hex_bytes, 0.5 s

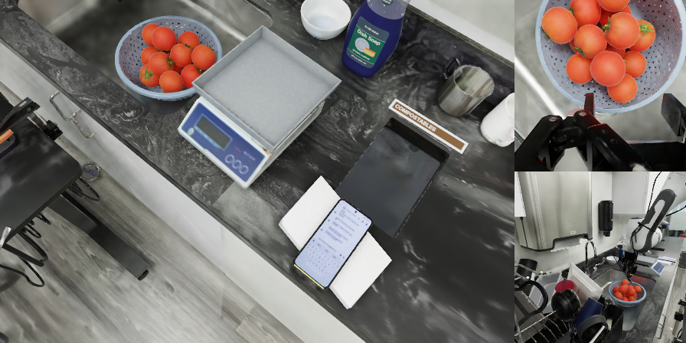R -227 570 672, 18 98 3, -95 18 -25, 66. Camera 672, 5 91 41, 100 -6 0

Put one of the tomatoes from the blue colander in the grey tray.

7CA8108257E67FD7F240D
